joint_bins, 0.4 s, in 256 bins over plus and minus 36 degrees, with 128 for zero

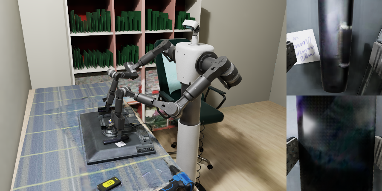R joints -42 68 44 -85 32 94 47, 617 -278 97, 33 -6 -94, -16 -99 0, 77. L joints -136 -96 143 -64 -27 95 -55, 648 179 97, 11 2 -99, 10 -99 -1, 80. Camera 980 1619 903, -32 -88 -34, -94 34 0

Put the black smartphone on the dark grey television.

126 129 127 131 126 123 128 198 128 128 128 128 128 128 128 255
